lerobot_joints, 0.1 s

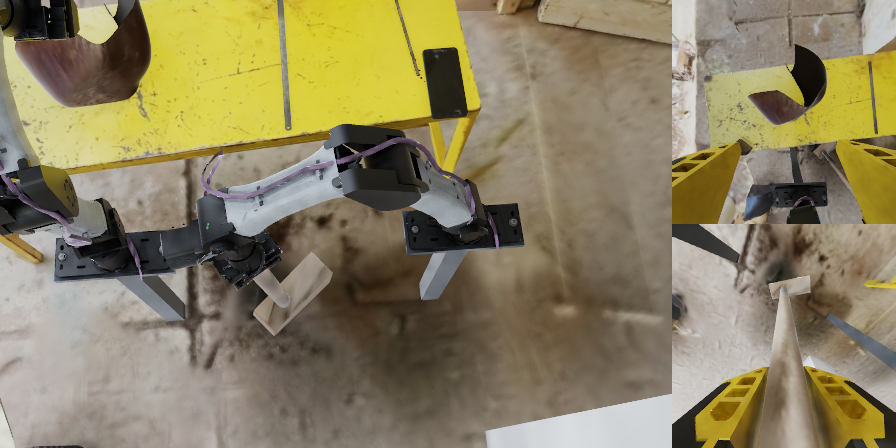R joints 97 122 90 -65 -3 66, -53 59 34, -4 -11 -99, 51 -86 8, 33. L joints 12 77 98 -83 6 11, 277 349 313, 48 0 -88, -2 -100 -1, 94. Camera -376 -51 1208, 32 -3 -95, -8 -100 0
{"right_j1.pos": 97.0, "right_j2.pos": 121.9, "right_j3.pos": 90.5, "right_j4.pos": -64.9, "right_j5.pos": -3.2, "right_j6.pos": 66.2, "right_grip.pos": 35, "left_j1.pos": 11.6, "left_j2.pos": 77.0, "left_j3.pos": 97.6, "left_j4.pos": -82.8, "left_j5.pos": 5.9, "left_j6.pos": 11.1, "left_grip.pos": 100}

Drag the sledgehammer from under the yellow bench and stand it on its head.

{"right_j1.pos": 95.7, "right_j2.pos": 125.4, "right_j3.pos": 94.4, "right_j4.pos": -62.7, "right_j5.pos": 1.9, "right_j6.pos": 57.9, "right_grip.pos": 0, "left_j1.pos": 11.6, "left_j2.pos": 77.0, "left_j3.pos": 97.6, "left_j4.pos": -82.8, "left_j5.pos": 5.9, "left_j6.pos": 11.1, "left_grip.pos": 100}
